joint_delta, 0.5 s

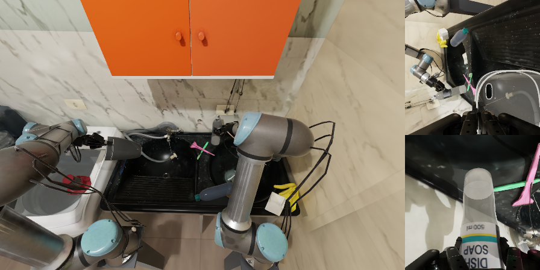R joints 76 -59 118 -184 -45 -44, 671 -150 152, 57 58 -58, -71 70 1, 56. L joints 119 -81 110 -94 -146 38, 422 446 273, 20 -84 -51, 3 52 -85, 4. Camera -120 -48 971, 67 0 -75, 2 -100 2

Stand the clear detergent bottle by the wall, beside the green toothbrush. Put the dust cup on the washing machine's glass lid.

R499503501495502499531 L704710210929494877496
